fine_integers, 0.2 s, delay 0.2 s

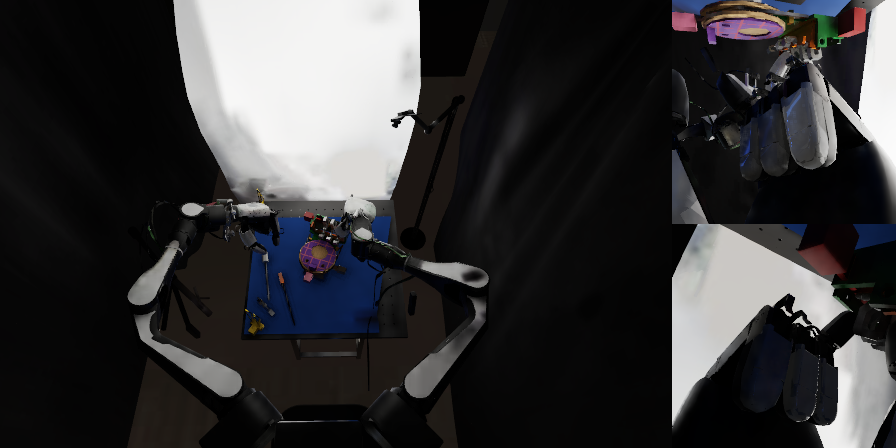R 532 -42 115, 28 78 -56, -92 38 6, 20, tips 47 97 65, 49 50 71, 27 75 4, 40 74 -11, 54 71 -26. L 438 167 156, -73 -62 -29, 65 -76 1, 27, tips 30 -102 71, 28 -51 74, 13 -73 13, 26 -76 -3, 41 -77 -15. Camera -139 -24 1206, 53 0 -85, 0 -100 0
53162,-4153,11549,-12307,18953,7211,1975,4682,9694,6534,4900,5021,7067,2717,7478,354,4020,7436,-1087,5388,7103,-2580,43828,16654,15588,20969,7618,-15526,2671,2987,-10158,7142,2831,-5093,7377,1324,-7290,1347,2634,-7620,-254,4144,-7688,-1450

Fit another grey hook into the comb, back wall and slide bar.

53512,-4101,11724,-12290,18914,7160,0,4691,9726,6534,4901,5005,7073,2717,7478,354,4020,7436,-1088,5387,7104,-2580,43828,16655,15588,20971,7644,-15517,3161,2994,-10126,7134,2822,-5170,7349,1317,-7290,1337,2633,-7620,-255,4143,-7688,-1452
